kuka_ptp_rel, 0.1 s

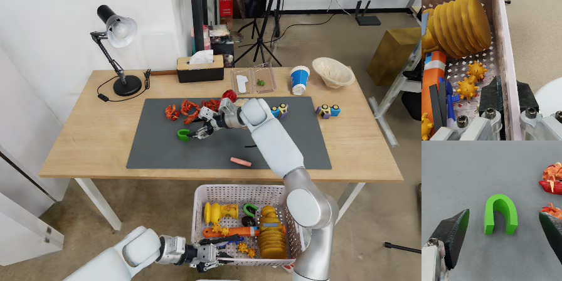R joints -117 -83 76 41 111 -16 -59, 690 119 75, 25 81 -53, 97 -21 13, 67. L joints 50 51 -46 -138 -116 1 45, 214 -29 -18, 4 -82 -57, -99 3 -10, 4. Camera -3 -14 863, 62 5 -78, 2 -100 -5

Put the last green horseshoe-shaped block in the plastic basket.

R: PTP_REL {A1 -0.96, A2 -0.95, A3 -0.08, A4 -1.11, A5 0.08, A6 -0.48, A7 0.03}
R: GRIP(62.7)
L: GRIP(0.0)
